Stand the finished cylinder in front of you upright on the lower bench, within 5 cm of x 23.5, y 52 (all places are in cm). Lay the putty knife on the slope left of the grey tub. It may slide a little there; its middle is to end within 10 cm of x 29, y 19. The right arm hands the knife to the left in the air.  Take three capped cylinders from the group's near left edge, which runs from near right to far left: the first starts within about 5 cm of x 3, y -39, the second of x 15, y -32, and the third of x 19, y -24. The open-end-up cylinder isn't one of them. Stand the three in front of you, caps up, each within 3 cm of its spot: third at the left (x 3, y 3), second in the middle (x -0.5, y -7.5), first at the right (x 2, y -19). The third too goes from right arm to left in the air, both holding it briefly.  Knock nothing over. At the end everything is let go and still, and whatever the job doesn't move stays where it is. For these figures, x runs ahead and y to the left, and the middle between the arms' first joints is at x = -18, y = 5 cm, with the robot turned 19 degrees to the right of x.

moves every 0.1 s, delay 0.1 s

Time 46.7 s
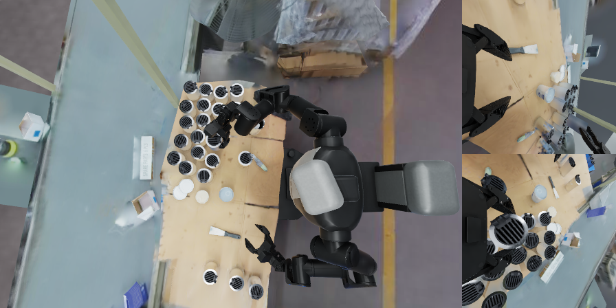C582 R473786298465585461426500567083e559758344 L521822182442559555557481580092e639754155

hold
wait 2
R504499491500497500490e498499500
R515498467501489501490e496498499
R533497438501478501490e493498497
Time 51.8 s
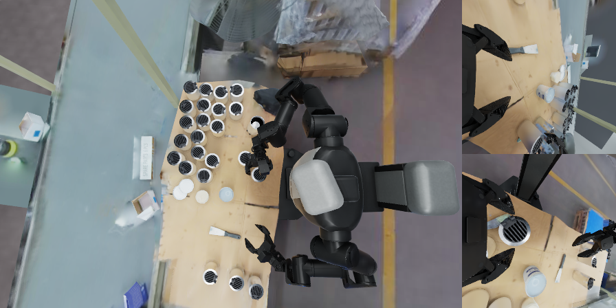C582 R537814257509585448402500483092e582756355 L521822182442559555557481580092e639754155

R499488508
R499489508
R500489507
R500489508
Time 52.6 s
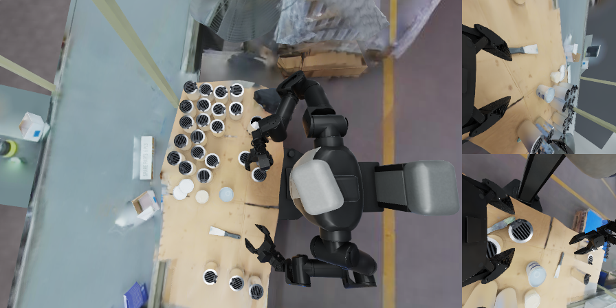C582 R536805262509585448402500483092e582752359 L521822182442559555557481580092e639754155

hold
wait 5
R495499497498503501500e502503498
R479496488495509504500e504511491
R457491480491517507500e506523480
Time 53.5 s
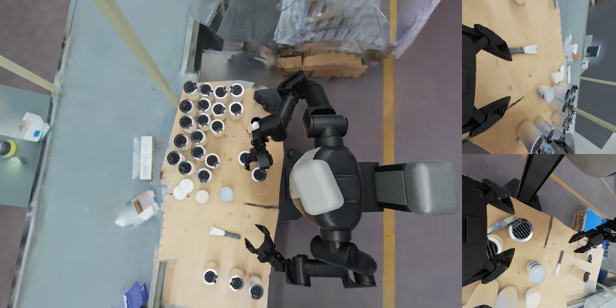C582 R534804262506584446401498486092e583753358 L521822182442559555557481580092e639754155

R438486478488525509500e509532470
R425483485486533509500e513536461
R420484497485538508500e516536454
R424489515486542505500e519534449
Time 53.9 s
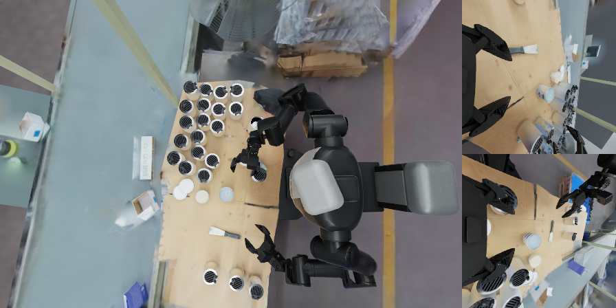C582 R507798255472573437404486526092e587765345 L521822182442559555557481580092e639754155

R434499532488544502500e520530445
R449509543490542498500e520524444
R467520548492538494500e518518447
R482524545495533493500e515512454
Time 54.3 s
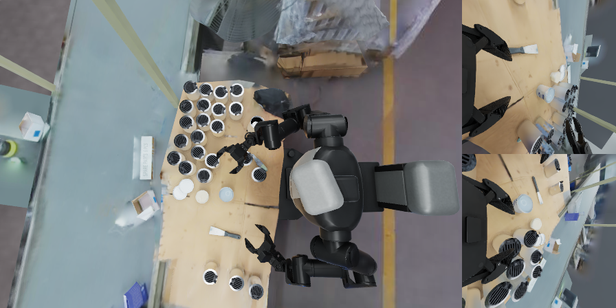C582 R483799269437563455437493577092e594776325 L521822182442559555557481580092e639754155

R494524536497525493500e512507465
R500517521498514495500e508503478
R501508509499506498500e504501491
R500502502
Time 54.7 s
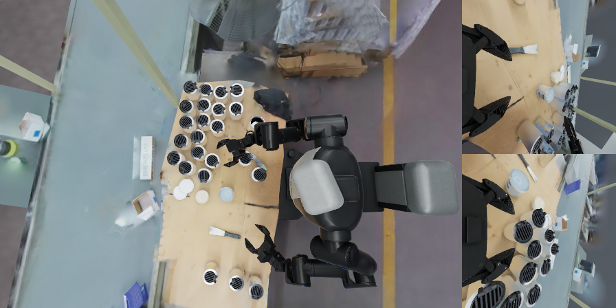C582 R480806281431567472462500592092e598779312 L521822182442559555557481580092e639754155

hold
hold
hold
R496504499
R492507497
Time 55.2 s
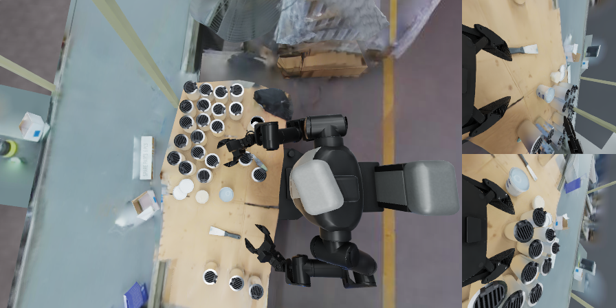C582 R480807281431567473463500593092e598779311 L521822182442559555557481580092e639754155

R491509496
R490508495
R490509495e492500506
R490509495e491500508
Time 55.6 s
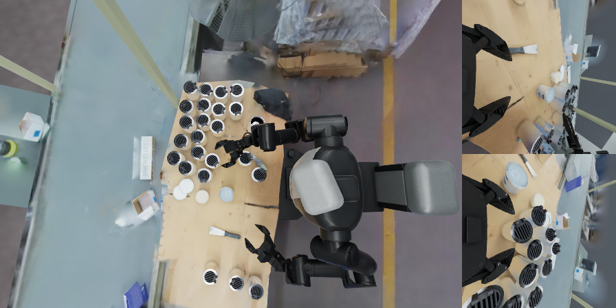C582 R476810280431567473463500593092e596779310 L521822182442559555557481580092e639754155

R490509499
R490509497
R490509496
R491509495
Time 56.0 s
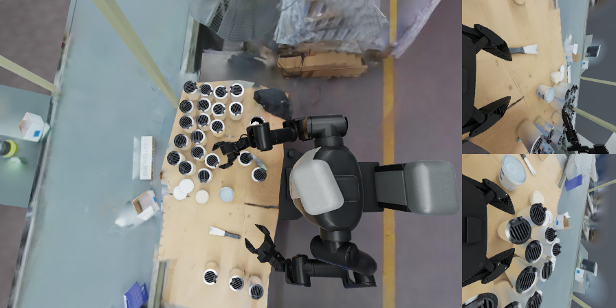C582 R472813279431567473463500593092e593779312 L521822182442559555557481580092e639754155

R491509495e491499508 L501499504501503501500
R490510496e490499510 L502498508501506502500
R490510499 L504498511502509504500
R490510496 L504498513502510505500
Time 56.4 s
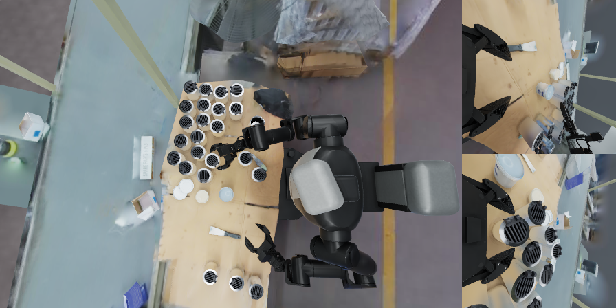C582 R469817277431567473463500593092e590779314 L522821184443557560562482576092e639753153

R491509495 L505500513502510504500
R491508496e491499507 L505498514502511504500
R494505498500500500476e493498510 L504498513502511505500
R497503501501499500476 L504498513502510505500
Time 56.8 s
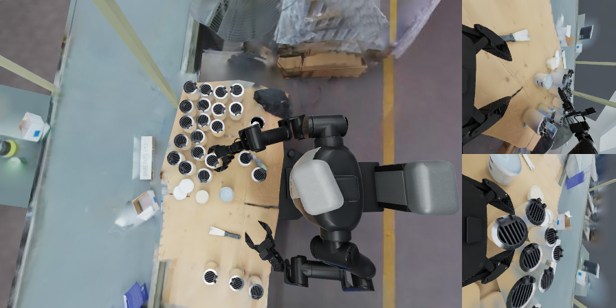C582 R465820275431567472463501593091e587779314 L524820190449551569574484566092e637753151

R499501500500499500480 L504498513503510504500
R500501500500500500487 L504498513503510504500
R503498499500500500487 L503498513502510505500
R506494497500500500487e501498508 L504498513502511505500
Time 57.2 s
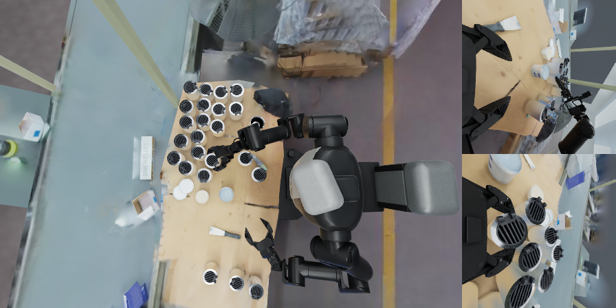C582 R465820275431567472463500593083e586778316 L526819196457545578583486554092e634755148

R508491496e502498509 L504498513502511505500
R507489496 L503498513502510505500
R507488495 L503498514503510505500
R508488494 L504498513503510505500
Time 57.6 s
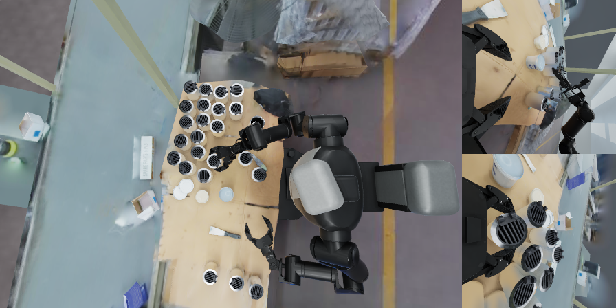C582 R469818274432568473463500593083e587778318 L528817201466539586591491540092e629757147

R508487494 L504498512502510504500
R507487494e502499505 L503498512502510504500
R507487494e501498507 L502496512502509504500
R507488496 L503496512501507504500
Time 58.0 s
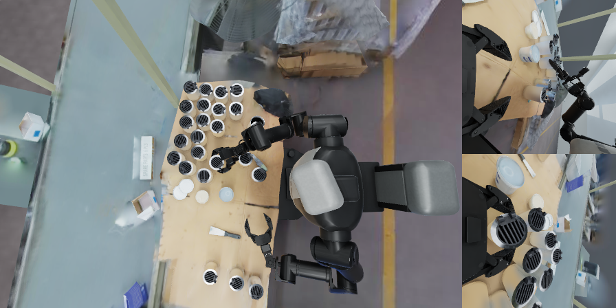C582 R472815272432568472463501593083e589778318 L530816206476534591596495527092e625759146

R504491497 L502497508500504503500
R503492497 L502497507501503501500
R504491496 L502496507501504501500
R504490496 L501495507501503502500
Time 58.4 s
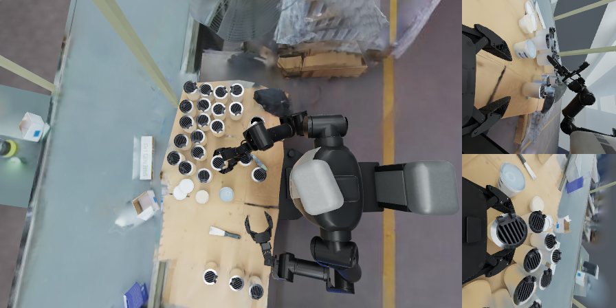C582 R475813271432568473463500593083e590778319 L531815210481532593598498521092e623760146

R504489496e499498506 L502493508500503502500
R505487496e498498507 L503492510500503501500
R502484499 L503491511
R500482499 L504491510
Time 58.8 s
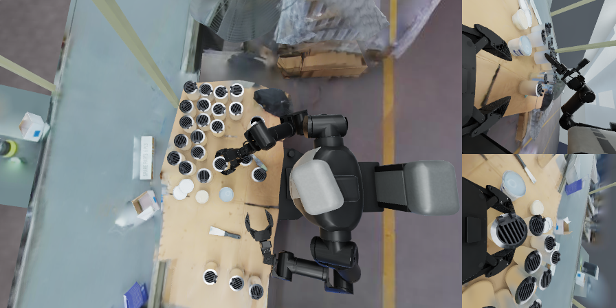C582 R478810270432568472463501593083e590777319 L532812213483531594598500518092e622760145

R498482499 L504490509
R497482499 L504491509
R496487500e493499503 L502495505
R496492500e496499505 L501498501
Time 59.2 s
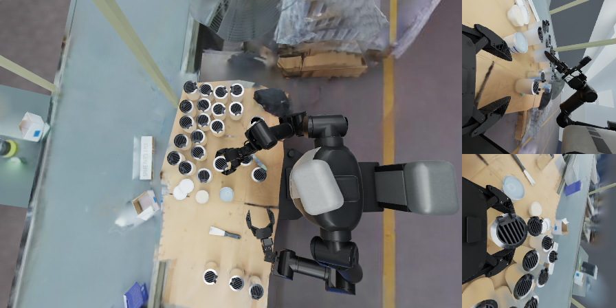C582 R478805269432568472462501593083e588778318 L533809217484531594599500517092e624759145

R497496501
R498497501
R498497501
R498497500
R498497500
R499498500
R499498500
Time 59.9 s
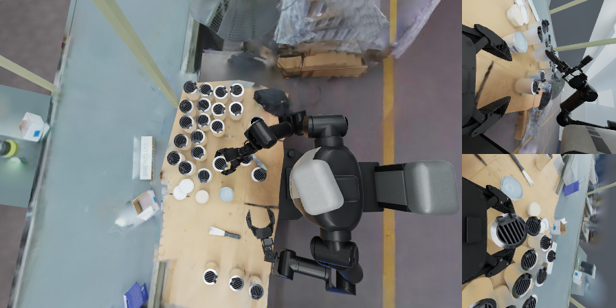C582 R478804269432567472463500593083e587777319 L534808217484531594599500517092e624759145

hold
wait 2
R500497493500498501490e498499502
R503490475500491503490e492498508
R510483450499481505490e485495515
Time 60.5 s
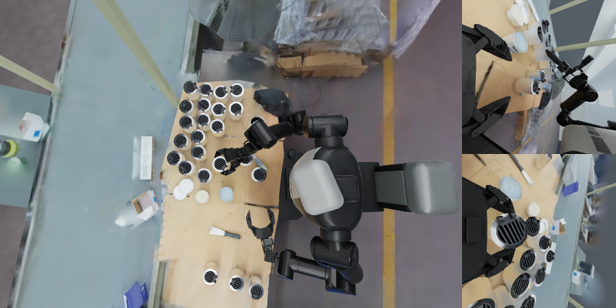C582 R477802268431567471461500592083e586777321 L533808217484531594599500517092e624759145

R522480431498473506490e480492521
R537484424499468506490e476488526
R555493426501465504490e474485529
R570503437503464501490e475482529
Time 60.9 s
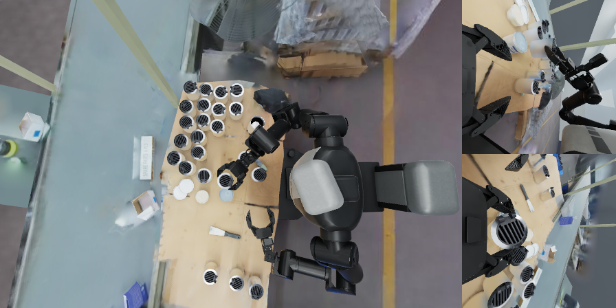C582 R488795241443560445429497570083e579773329 L533808217484531594599500517092e624759145

R579512453504465498490e477480529
R579519470504469497490e481479528
R571521486504475495490e486480524
R558519496504481495490e490485518
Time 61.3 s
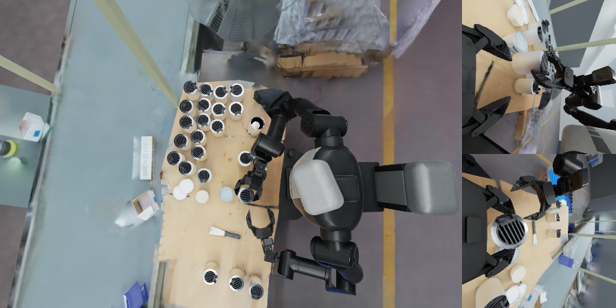C582 R518800223474564428405497531083e571766340 L533808217484531594599500517092e624759145

R535511500503489497490e494490510
R515505501501495499490e497496504
R504502500
R502501500
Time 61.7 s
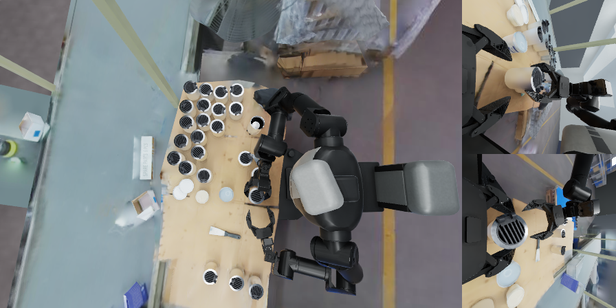C582 R530803223487567427402499518083e568762345 L533808217484531594599500517092e624759145

R502502500
R502502500
R502501500
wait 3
L499503509
L498506517
L497506525
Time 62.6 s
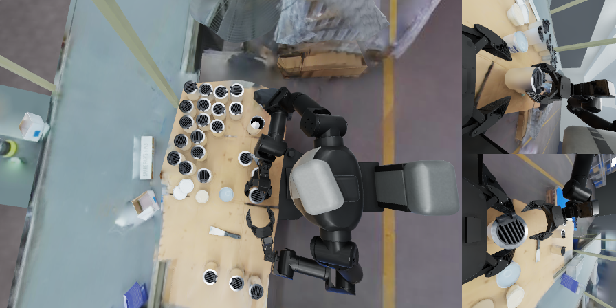C582 R530804223487567427402500517083e568762345 L533810218484532593599500517092e624760146

L496506526
L497502517
L497502515
L496504515
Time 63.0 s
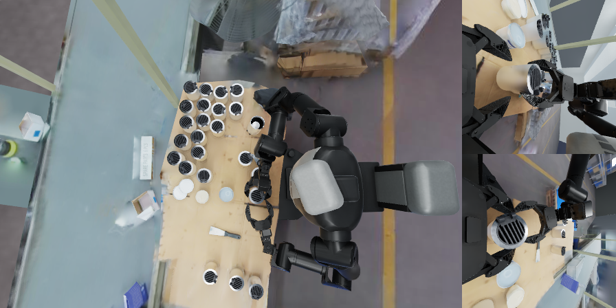C582 R530804223487567427402500517083e568762345 L532812226484532594599500517092e622763149

L497503516
L498502511
L498502509
L498502508
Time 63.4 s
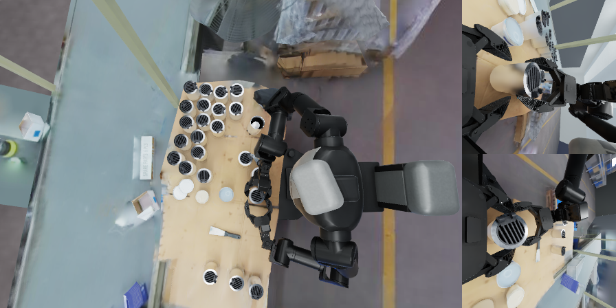C582 R530804223487567427402500517083e568762345 L532813231484531594599500517092e621764151

L498502508
L498501507
L498501507
L498501507
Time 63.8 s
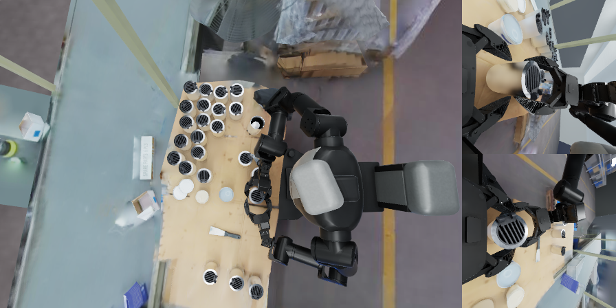C582 R530804223487567427402500517083e568762345 L531814234484531594599500517092e621766152

L498501506
L498501504501500501476
L499500502501500501476
L499500502500500500480
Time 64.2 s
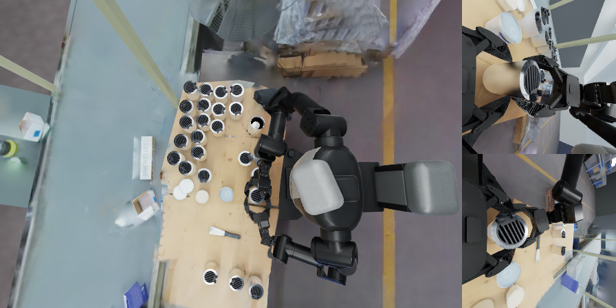C582 R530804223487567427402500517083e568762345 L531815235484531594599500517086e620766153

L499499502500500500487
L499499502500500500487
L499499501500500500487
hold
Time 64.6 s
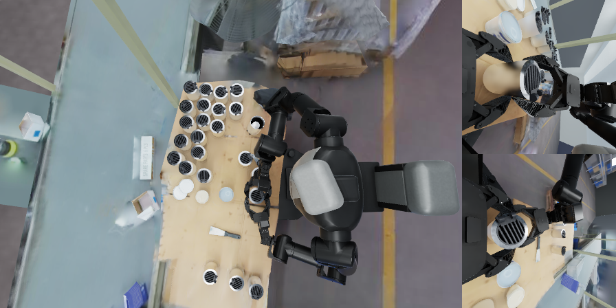C582 R530804223487567427402500517083e568762345 L531815235484531594599500517082e620766153

hold
R500500500500500500514
R501500500500500500511
R501500500500500500509
R500501502501500499505
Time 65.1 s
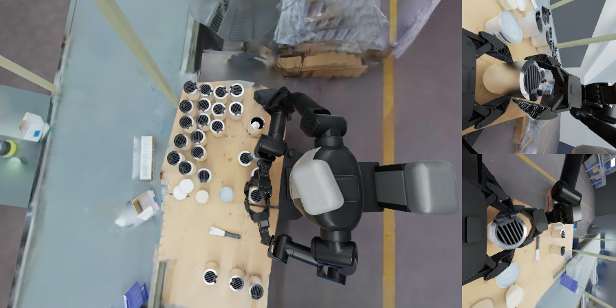C582 R530803223487567427401500517089e568762345 L531815235484532594599500517082e620766153

R500498505
R499494507
R500493510
R502494511
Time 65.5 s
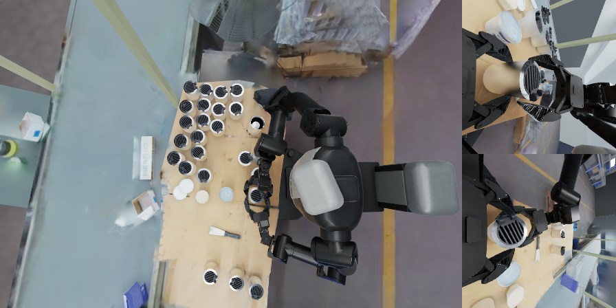C582 R531802224488567427401500517092e568761346 L531815236484531594599500517082e620766153

R502493511
R502493510
R501493510
R501493511
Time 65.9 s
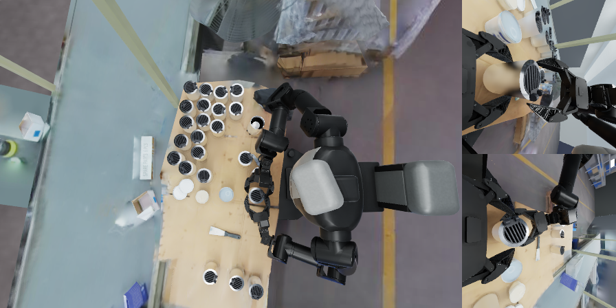C582 R531798228488567427401500517092e570759349 L531815235484531594599500517082e620766153

R501493511
R501493511
R502494511
R501494510
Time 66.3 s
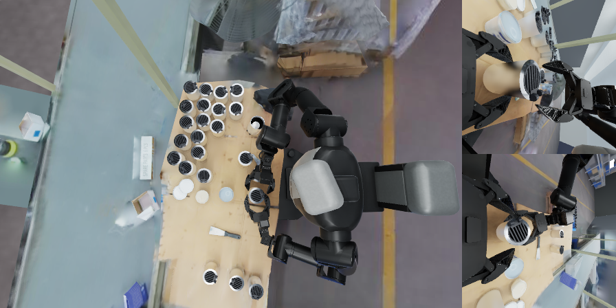C582 R532795231488567427401500517092e571757352 L531815235484531594599500517082e620766153

R501497506
R500499503e498494505
R501501502e498495504
R498502502
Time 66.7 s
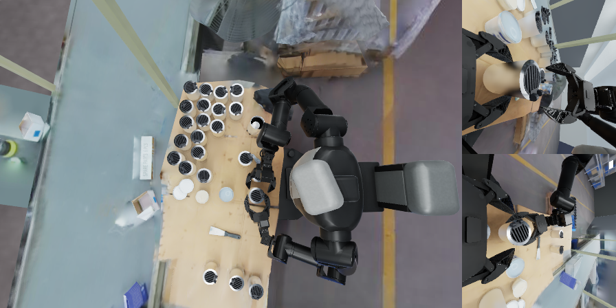C582 R533794233488567427401501517092e571755353 L531815235484531594599500517082e620766153

R499502502
R498502502
R499501502
hold
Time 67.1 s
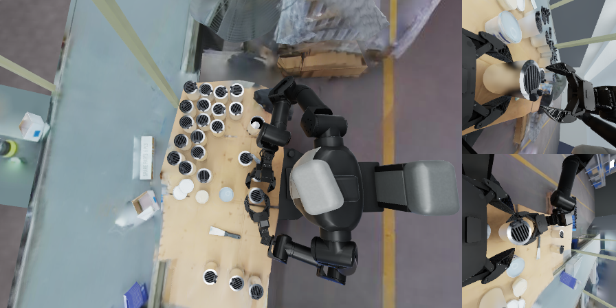C582 R532794233488567427401501517092e571755354 L531815235484531594599500517082e620766153

hold
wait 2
L505507501
L510514501
L515522501
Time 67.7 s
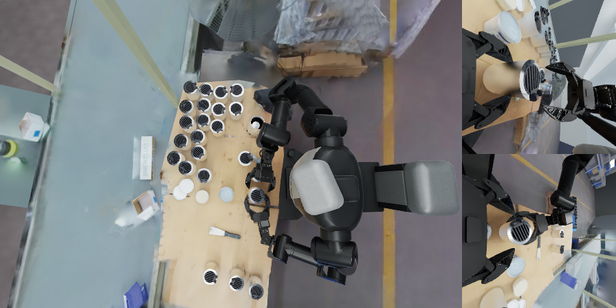C582 R532794233488567427401501517092e571754354 L531816236484531594599501517082e620766153

L517525501
L513526500
L509526500
L504520500
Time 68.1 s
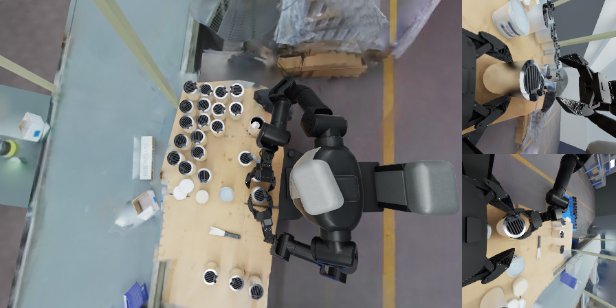C582 R532794233488567427401501517092e571754354 L536825236484531594599500517082e621767155

L501515501
L500508501500500500514
L501504501500500500511
L501502500500500500509
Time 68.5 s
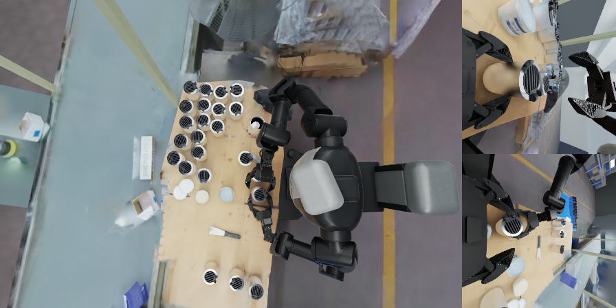C582 R532794233488567427401501517092e571754354 L537829236484531594599501517085e620768156

L502504500500500499505
L503497492
L505489484
L506480473
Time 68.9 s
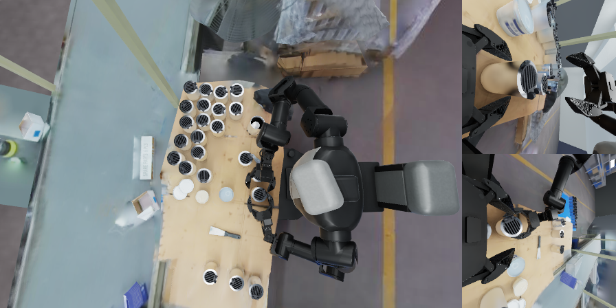C582 R532794233488567427401501517092e571754354 L537827234484530594599500517092e620767155

L508475467
L507478469
L507484475
L505494487
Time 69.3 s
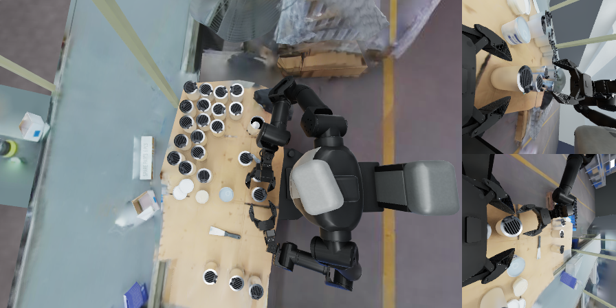C582 R532794233488567427401501517092e571754354 L538817224484530594599501517092e624761148

L503501495
L502503499
L502503499
L502503499
L502502499
L501502499
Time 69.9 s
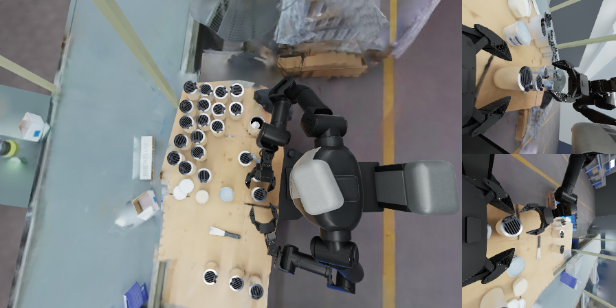C582 R532794233488567427401501517092e571754354 L539816221484530594599500517092e625759147

hold
hold
hold
hold
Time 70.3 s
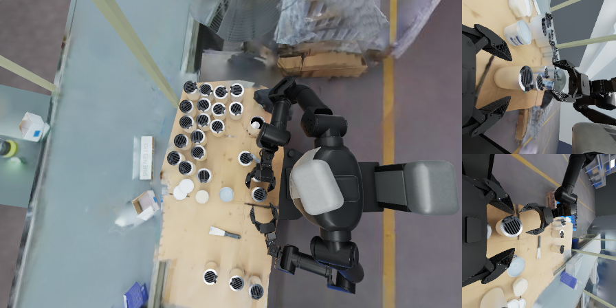C582 R532794233488567427401501517092e571754354 L539816221484530594599500517092e626759147

hold
hold
hold
hold
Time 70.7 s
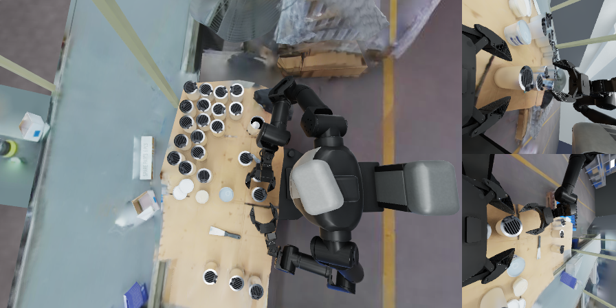C582 R532794233488567427401501517092e571754354 L539816221484531594599500517092e626759147

hold
hold
hold
hold
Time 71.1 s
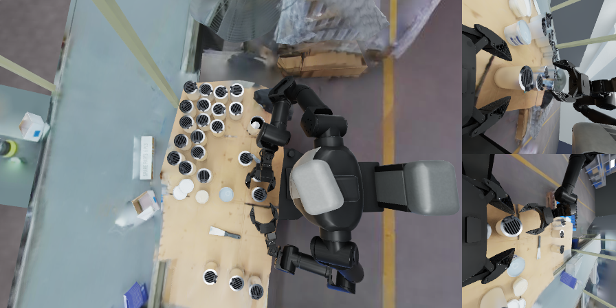C582 R532794233488567427401501517092e571754354 L539816221484531594599500517092e626759147

hold
hold
hold
hold
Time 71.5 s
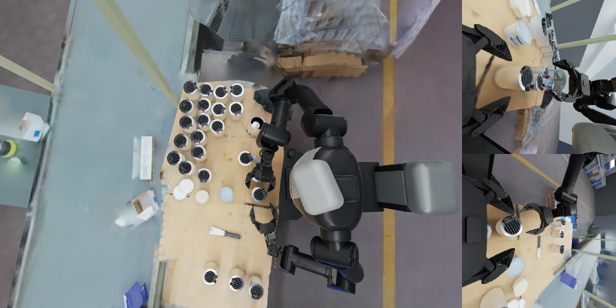C582 R532794233488567427401501517092e571754354 L539816221484531594599500517092e626759147

done
